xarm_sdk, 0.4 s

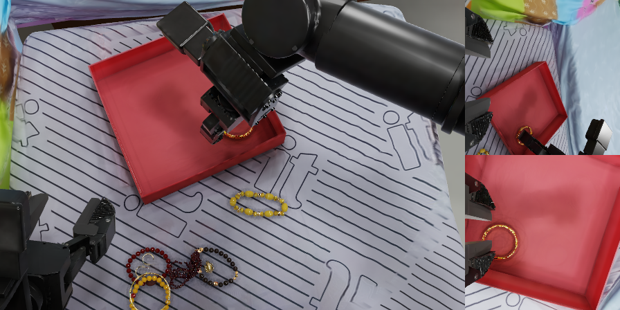R 485 -14 60, 17 4 -98, 53 -85 5, 27. L 355 206 213, 72 -17 -67, -26 -97 -3, 53. Camera 160 40 869, 31 -6 -95, -18 -98 0
right.set_servo_cartesian([485.3, -13.7, 59.7, 176.8, -9.5, 32.5])
right.set_gripper_position(275)
left.set_servo_cartesian([355.5, 205.8, 213.3, -177.7, -47.6, -16.6])
left.set_gripper_position(545)

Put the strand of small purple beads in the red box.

right.set_servo_cartesian([469.5, -56.7, 138.0, 175.3, -18.3, 25.9])
right.set_gripper_position(850)
left.set_servo_cartesian([328.7, 165.0, 155.0, -171.9, -31.3, -39.9])
left.set_gripper_position(499)
